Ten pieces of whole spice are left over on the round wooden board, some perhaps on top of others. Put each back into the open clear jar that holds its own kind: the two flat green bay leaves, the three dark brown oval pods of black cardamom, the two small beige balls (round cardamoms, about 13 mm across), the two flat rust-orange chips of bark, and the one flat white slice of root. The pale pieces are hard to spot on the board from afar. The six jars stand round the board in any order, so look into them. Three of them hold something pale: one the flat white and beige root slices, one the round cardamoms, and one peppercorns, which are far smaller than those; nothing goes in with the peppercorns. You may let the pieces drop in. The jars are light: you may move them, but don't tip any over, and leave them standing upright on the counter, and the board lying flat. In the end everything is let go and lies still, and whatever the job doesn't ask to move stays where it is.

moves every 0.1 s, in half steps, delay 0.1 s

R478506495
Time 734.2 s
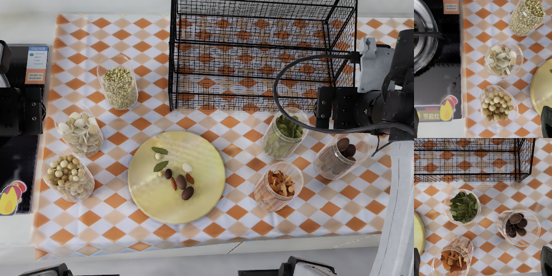C568 R570645327500589546600500500098 L432646320500589545600497504098

R456514491
R409526481500496498500
R377530473502494494500
R360532468498492492489
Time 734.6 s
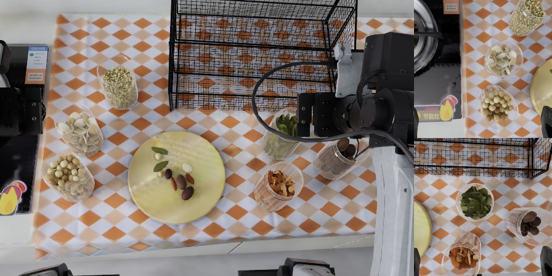C568 R556650324497590543600499509098 L432646320500589545600497504098

R361536470493494490489
R369548476481494487474
R371564477471494482480
R377582475461490482465
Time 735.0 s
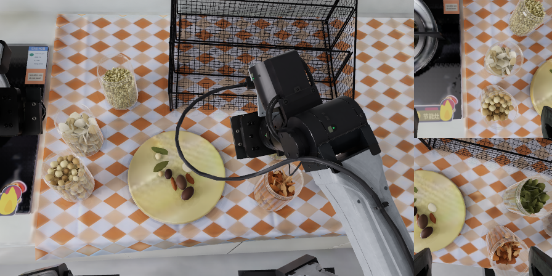C568 R529658318497594534597494525069 L432646320500589545600497504098

R379584471461486484475
R394598470461484490487
R400612468458480494500
R418628471462482498500
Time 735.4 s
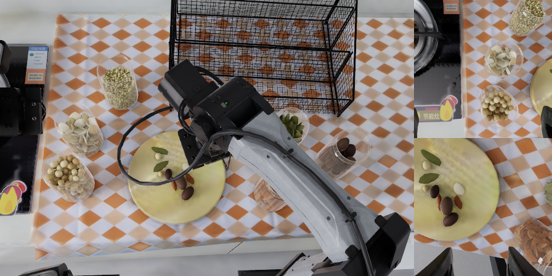C568 R510674315503599513592492537045 L432646320500589545600497504098

R431642474466482500500
R455634479478486503500
R465616488488490505500
R474582497496492506500
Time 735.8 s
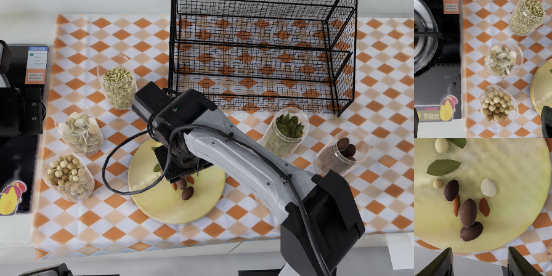C568 R504696311505600499590496544045 L432646320500589545600497504098

R478558501500494506500
R484534499500496504500
R490520495
R494512492
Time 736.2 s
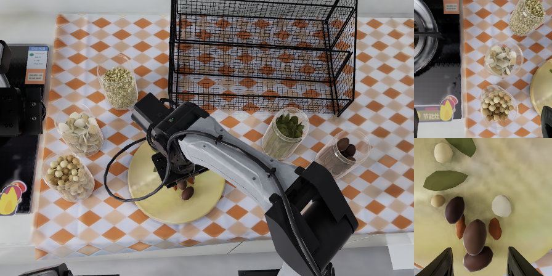C568 R501702313502600501590498544045 L432646320500589545600497504098

R499510488496496498500
R503510486494496498500
R503510484494496496500
R505508486494498496500
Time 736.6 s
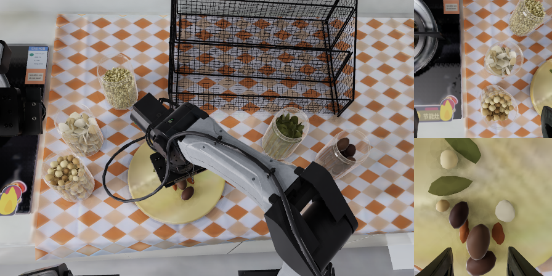C568 R501703313501600501589499545045 L432646320500589545600497504098

R505506490494498498500
R504504492
R506502494
R506500496
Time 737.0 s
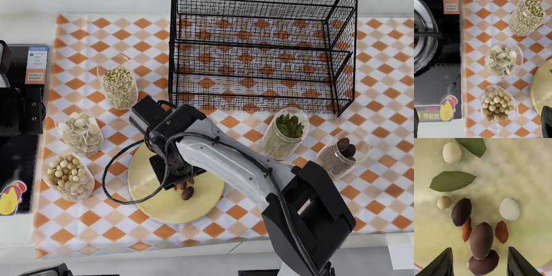C568 R500704312502600499589499546045 L432646320500589545600497504098

R504500498
hold
hold
hold
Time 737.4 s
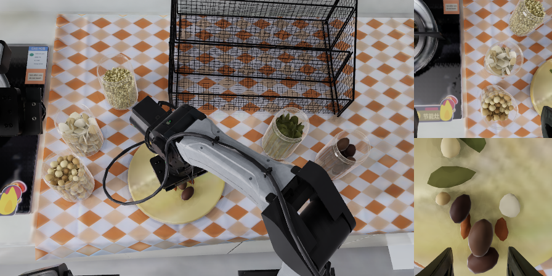C568 R501704311502600498589499546045 L432646320500589545600497504098

hold
R502510500
R502518496
R502528494
R496532498
R492526506506500504500
R487520509506502504500
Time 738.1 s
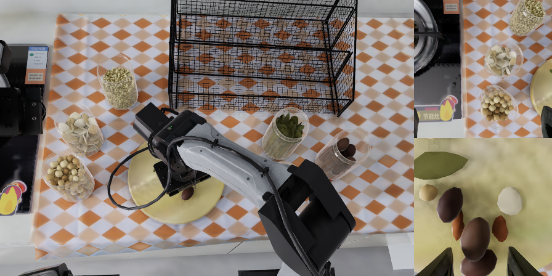C568 R503709309504600496589498546045 L432646320500589545600497504098

R487514511506502504500
R487510511506502504500
R492510508506500502500
R492508508
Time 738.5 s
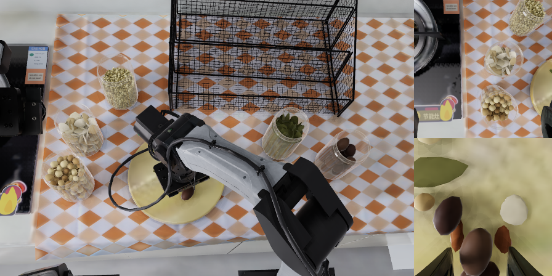C568 R503711310504600497589498546045 L432646320500589545600497504098

R492506508504502502495
R492504506504502502495
R492500506504502502490
R494500506504500502490
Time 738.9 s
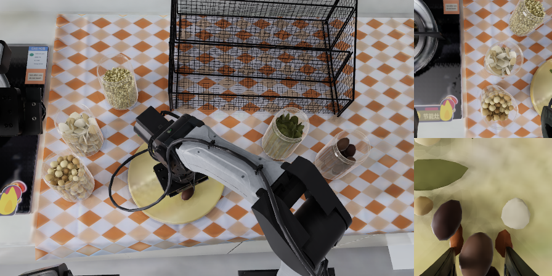C568 R502711310504600497589498546037 L432646320500589545600497504098

R494498506504500502490
R494498506504500502490
R496498504504500502490
R496498502502500502490
